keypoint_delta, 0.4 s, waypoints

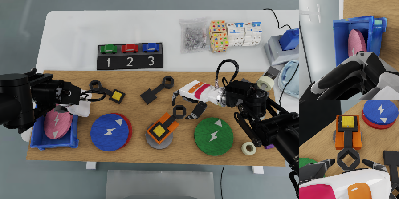R 69 775 246, -47 78 -40, -67 -3 74, 56, tips -26 107 191, -28 180 198, -32 130 140, -50 131 138, -69 135 136. L -305 749 235, -74 67 -3, 67 74 3, 28, tips 25 123 190, 26 171 195, 33 132 139, 50 134 137, 68 137 135. Camera 875, -4 94 35, 100 4 0

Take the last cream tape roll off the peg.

R528458516508501492494500506t500501500i500500500 L508461502505504500497496500t500500500i500499500
